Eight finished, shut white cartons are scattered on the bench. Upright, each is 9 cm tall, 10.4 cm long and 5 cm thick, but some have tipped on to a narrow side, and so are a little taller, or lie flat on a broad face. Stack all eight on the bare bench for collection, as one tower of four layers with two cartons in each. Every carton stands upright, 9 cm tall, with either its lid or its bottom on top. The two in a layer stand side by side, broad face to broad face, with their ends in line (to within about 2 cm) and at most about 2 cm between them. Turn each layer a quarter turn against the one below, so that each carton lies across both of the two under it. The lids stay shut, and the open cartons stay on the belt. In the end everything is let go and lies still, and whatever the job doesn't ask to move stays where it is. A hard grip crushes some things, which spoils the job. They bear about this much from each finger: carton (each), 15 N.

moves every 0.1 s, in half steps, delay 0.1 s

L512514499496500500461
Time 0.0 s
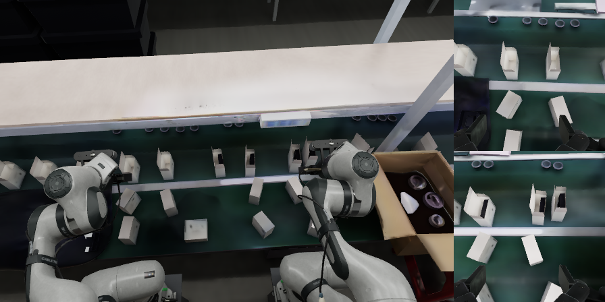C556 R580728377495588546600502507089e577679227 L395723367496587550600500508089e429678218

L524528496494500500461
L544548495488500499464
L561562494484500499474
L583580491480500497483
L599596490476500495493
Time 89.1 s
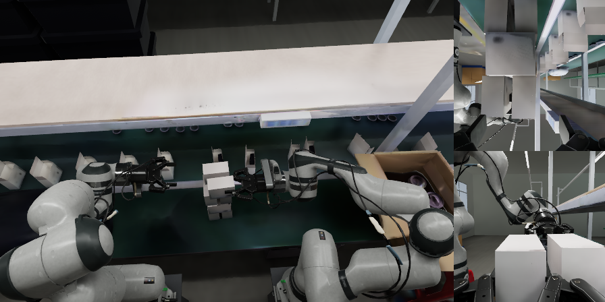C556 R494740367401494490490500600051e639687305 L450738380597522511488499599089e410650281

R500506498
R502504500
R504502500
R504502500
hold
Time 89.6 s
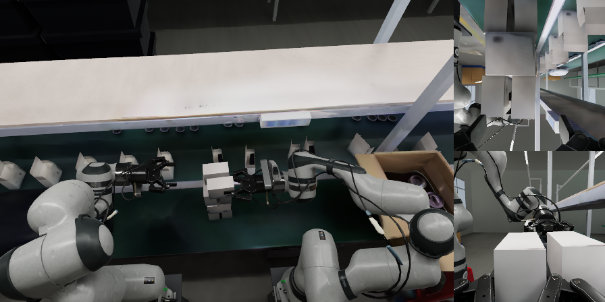C556 R494740367400496491491500600051e638687305 L450738380597522511488499599089e410650281

hold
hold
hold
hold
hold
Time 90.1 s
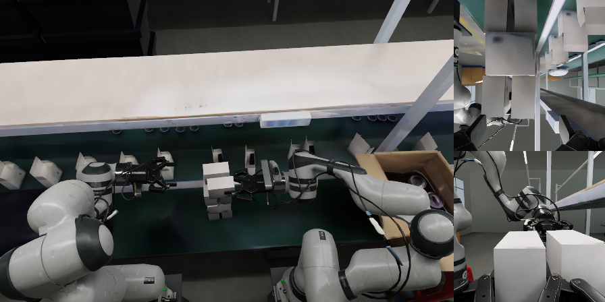C556 R494741367400496492492500600051e638687304 L450738380597522511488499599089e410650281

hold
R500498500500500502506
R500498500500500502506
R500498500500500502505
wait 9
R506498496500498502500
R514496495502496500500
R528496498
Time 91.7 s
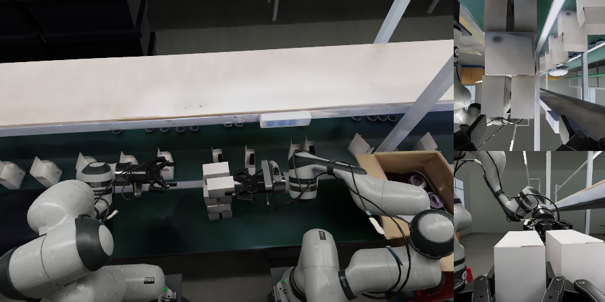C556 R494741367400496492492500600057e639687304 L450738380597522512488499599089e410650281

R540500500
R548504503
R550508501
R550510501496496496500
R548510501496496494500
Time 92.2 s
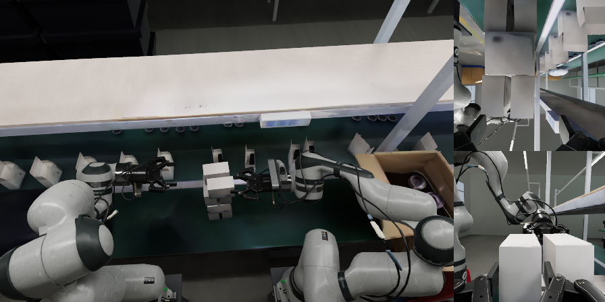C556 R501739368401493492492497600057e639686298 L450738380597522512488499599089e410650281

R548510501496496494500
R548510503496496494500
R554502503497496492500
R562494504497496492500e479468451
R576484505497496492533
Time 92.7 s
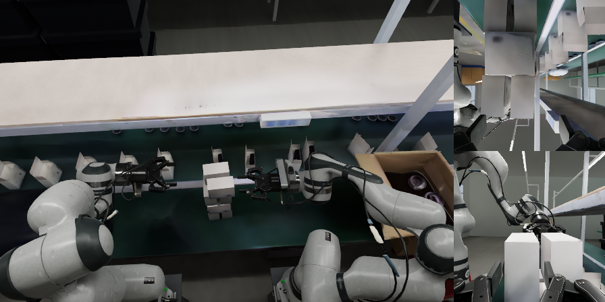C556 R509739369401492493493498600057e639685291 L450738380597522512488499599089e410650281

R586478505497496492533
R582484503497494490530
R574492503495494490521
R554504501495494488513
R536512498495494488500
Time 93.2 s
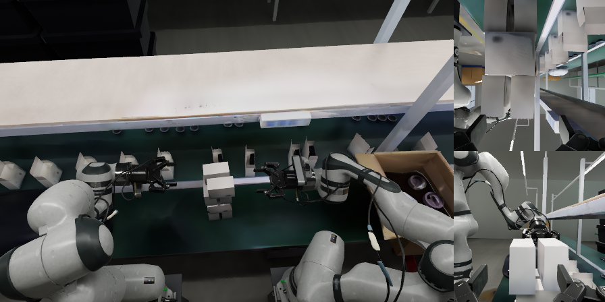C556 R523734370401491494494497600088e637683280 L450738380597522512488499599089e410650281

R520514497495492488500
R512514497495492490500
R508514497495492490500
R506512498497494490500
R506512498497494492500
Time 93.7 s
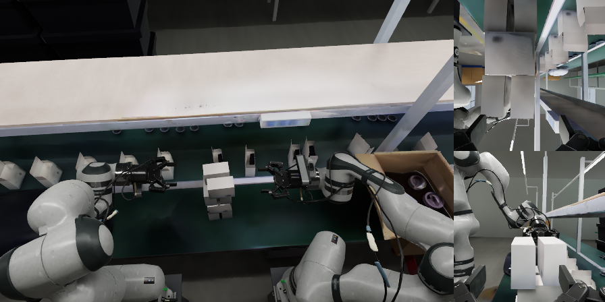C556 R526734370401492494494498600089e636682278 L450738380597522512488499599089e410650281

R506510498497494492500
R506508498497494492500
R504506500496496494500
hold
hold
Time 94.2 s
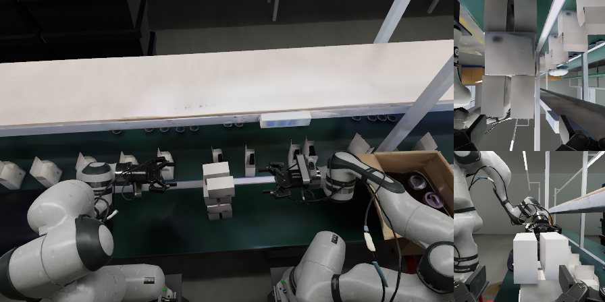C556 R527735370400495492492500600089e635681278 L450738380597522512488499599089e410650281

R496500500
R496498500
hold
hold
hold
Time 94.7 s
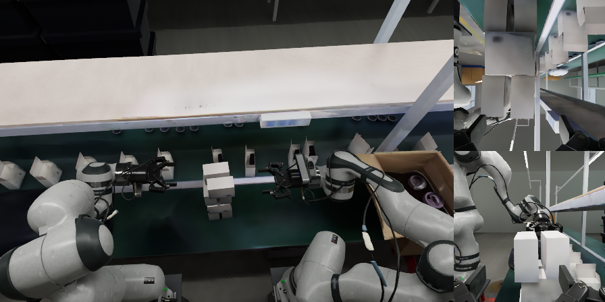C556 R527736370401496491491500600089e635681279 L450738380597522512488499599089e410650281

hold
hold
hold
hold
hold
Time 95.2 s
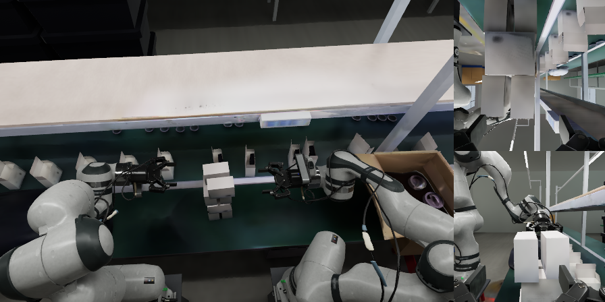C556 R527736370401496491491500600089e635681279 L450738380597522512488499599089e410650281

hold
hold
hold
hold
hold
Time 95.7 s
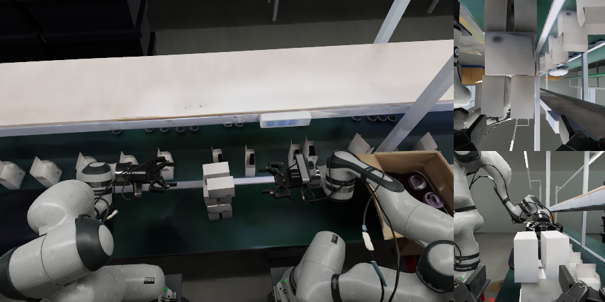C556 R527736370401496491491500600089e635681279 L450738380597522512488499599089e410650281

done
